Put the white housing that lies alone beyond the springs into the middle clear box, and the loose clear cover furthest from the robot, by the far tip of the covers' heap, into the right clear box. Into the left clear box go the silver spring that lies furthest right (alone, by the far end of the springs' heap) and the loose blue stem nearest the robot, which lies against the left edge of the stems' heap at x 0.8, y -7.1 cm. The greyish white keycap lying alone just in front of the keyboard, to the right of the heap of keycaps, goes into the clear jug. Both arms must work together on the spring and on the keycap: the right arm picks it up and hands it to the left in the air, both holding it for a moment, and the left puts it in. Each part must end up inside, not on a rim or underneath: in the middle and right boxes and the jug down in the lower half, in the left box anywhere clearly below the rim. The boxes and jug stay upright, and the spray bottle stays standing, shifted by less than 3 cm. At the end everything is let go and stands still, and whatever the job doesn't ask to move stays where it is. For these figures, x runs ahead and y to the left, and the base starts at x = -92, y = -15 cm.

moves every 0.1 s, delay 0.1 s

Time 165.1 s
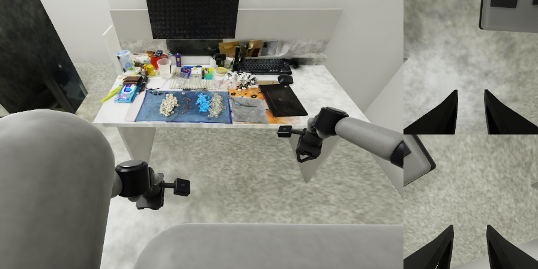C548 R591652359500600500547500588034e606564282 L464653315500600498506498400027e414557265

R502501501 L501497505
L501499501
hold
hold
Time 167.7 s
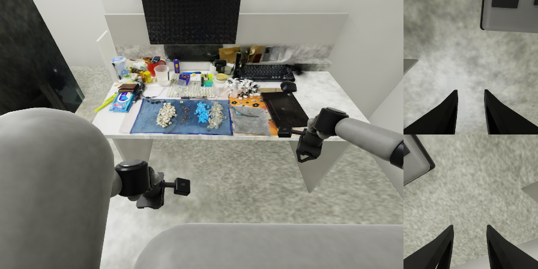C547 R592650361500600501547499588034e607562284 L466650317500600499506499400027e416554266

B519498500
B519498500
B519498500
B519498500
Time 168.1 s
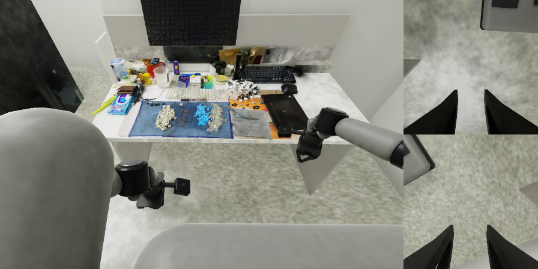C548 R594650359500600501548499588034e608562282 L467650317500600499505499400027e416554267

B520498500
B520499500
B520499500
B519499500
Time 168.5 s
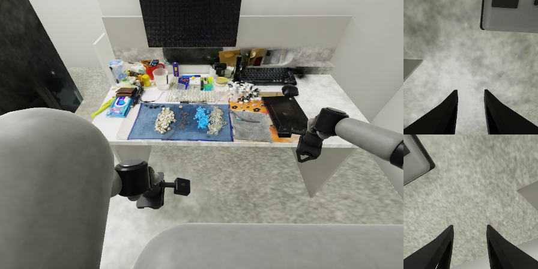C547 R591652361500600501548499588034e605564284 L464652319500600499505499400027e413556268

B519498500
B519498500
B519498500
B519498500
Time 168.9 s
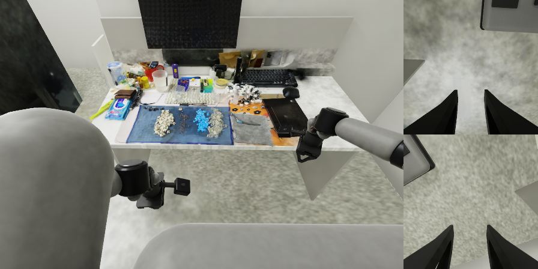C548 R590652359500600501547499588034e604564282 L463653315500600499506499400027e413556264

B519498500
B519498500
B519498500
B519498500
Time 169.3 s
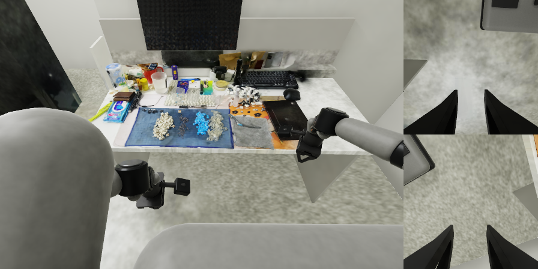C548 R593652360500600501548499588034e608564283 L467653317500600499505499400027e416556267

B520498500
B520498500
B520499500
B519499500
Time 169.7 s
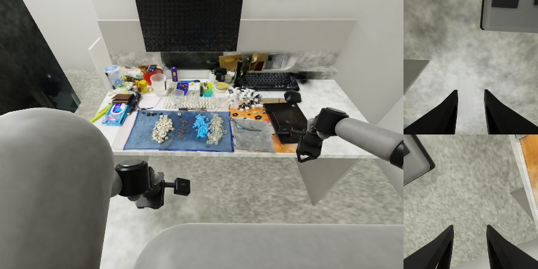C547 R590650358500600501548499588034e604562281 L463651316500600499504499400027e412555266

B519499500
B519498500
B519498500
B519498500
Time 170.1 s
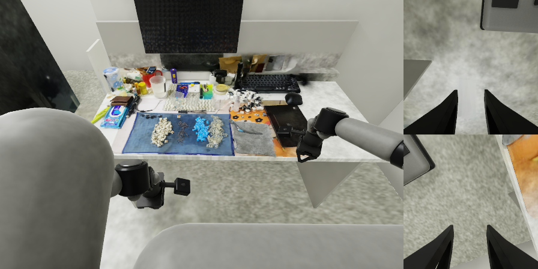C547 R591650359500600501548499588034e605563282 L464651317500600499505499400027e413555266

B519498500
B519498500
B519498500
B519498500
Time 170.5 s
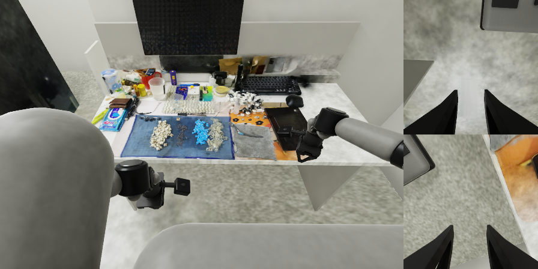C547 R593649362500600501548499588034e607562284 L466650319500600499505499400027e415554269

B519498500
B519498499
B520498500
B520499500
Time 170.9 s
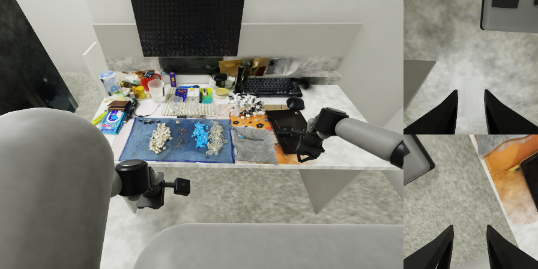C548 R592653359500600501547499588034e607566282 L465654316500600499506499400027e415558265

B520499500
B519499500
B519498500
B519498500
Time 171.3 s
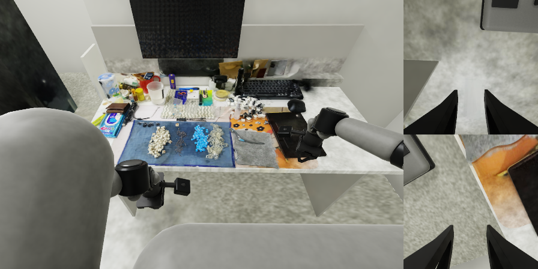C548 R593649359500600501547499588034e608562282 L466650316500600499505499400027e416554265

B519498500
B519498500
B519498500
B519498500
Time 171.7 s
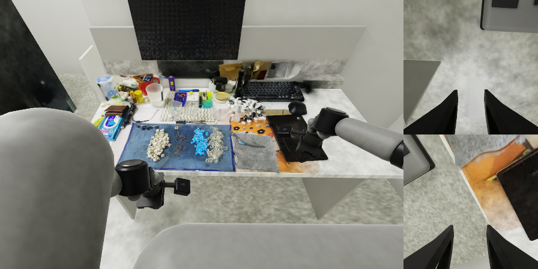C547 R586653363500600501547499588034e601565286 L460654320500600499505499400027e409557270

B519498500
B520498500
B520498500
B520498500
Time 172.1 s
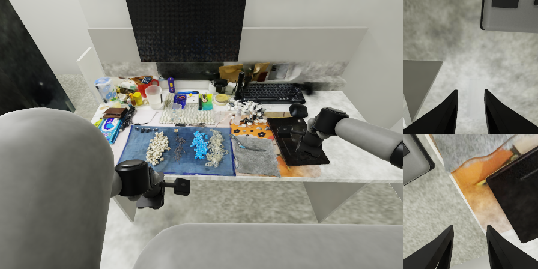C547 R591650360500600501548499588034e605562283 L464650317500600499505499400027e414554266

B519498500
B519499500
B519499500
B519499500
